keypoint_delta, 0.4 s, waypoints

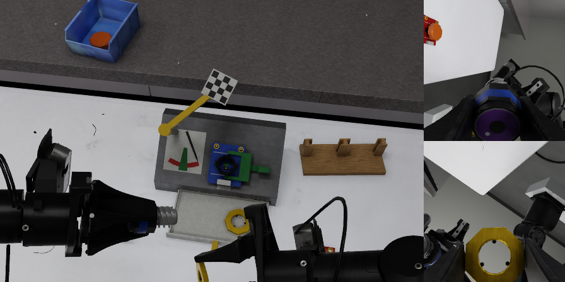R -1 523 177, -86 48 14, 16 54 -83, 46. L -82 482 236, 95 28 14, 28 -96 6, 34. Camera 758, 0 81 58, 100 0 0

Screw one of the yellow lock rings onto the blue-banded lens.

R503497544496486479474437554 L500500501491533497510468501
